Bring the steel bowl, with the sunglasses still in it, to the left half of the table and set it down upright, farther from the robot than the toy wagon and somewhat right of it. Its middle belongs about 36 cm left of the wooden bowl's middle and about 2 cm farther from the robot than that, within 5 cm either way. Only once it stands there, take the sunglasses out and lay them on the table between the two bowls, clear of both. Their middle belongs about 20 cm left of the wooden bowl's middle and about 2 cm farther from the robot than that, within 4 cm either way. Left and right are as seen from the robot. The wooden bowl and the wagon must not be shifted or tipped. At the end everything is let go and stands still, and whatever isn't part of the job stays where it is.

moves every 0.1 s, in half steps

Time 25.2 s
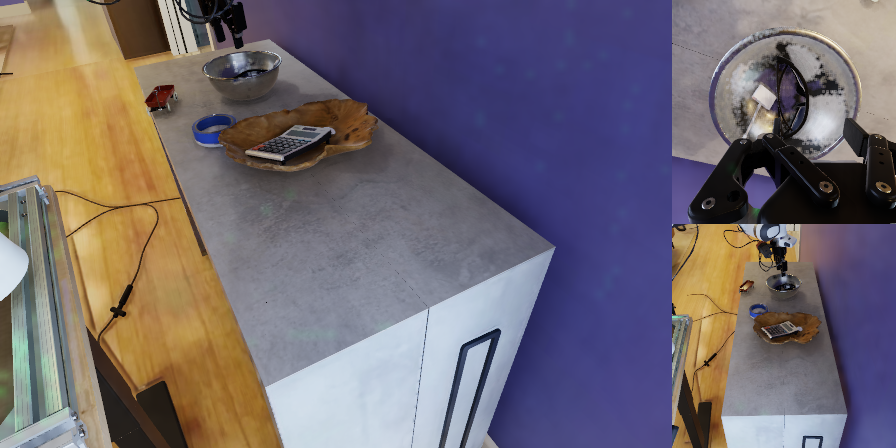C539 R434579520504599511427495569069e398467408

R508496493493498492500
R511498492493498492500
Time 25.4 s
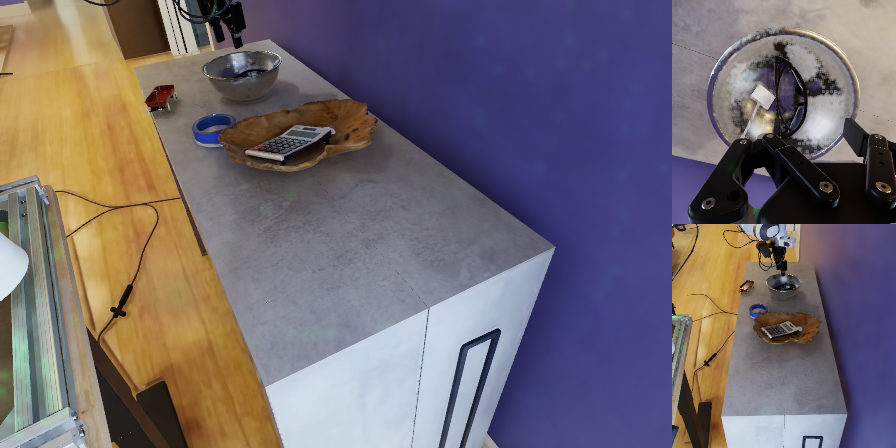C539 R434579520504599511427496568069e398467409

R511496490493498492500
R511496490492498494500
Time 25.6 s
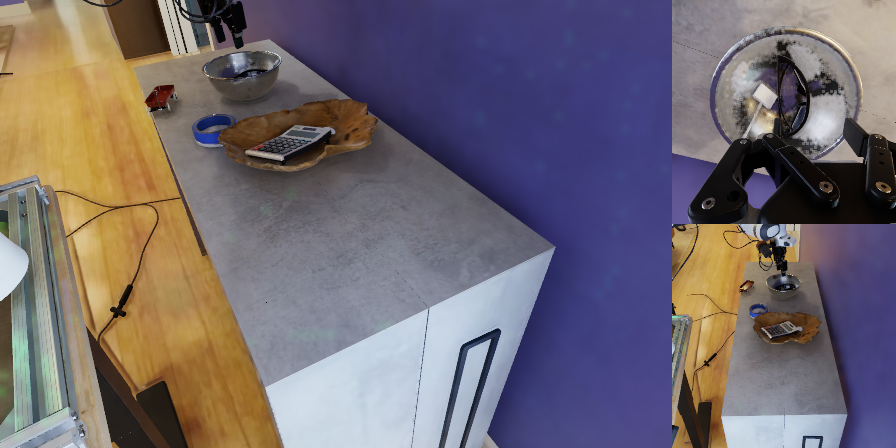C539 R435579520505599509427497568069e397467409

R508496493494498495500
R504498495
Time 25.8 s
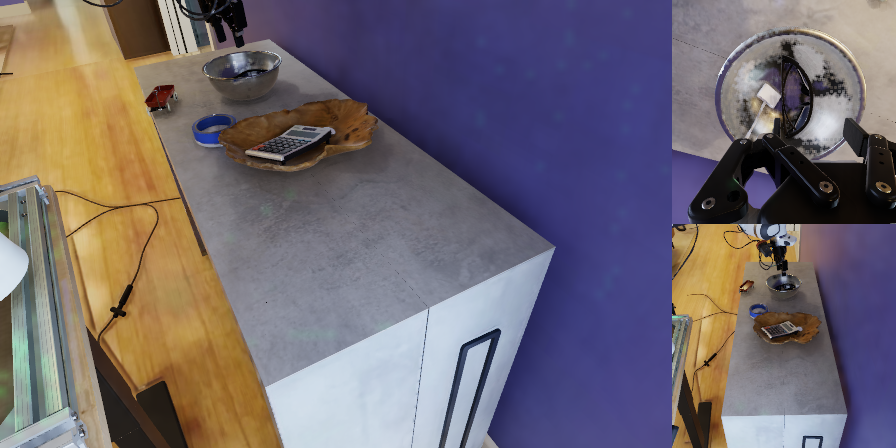C539 R435579519506599508427499568069e397468409

hold
hold
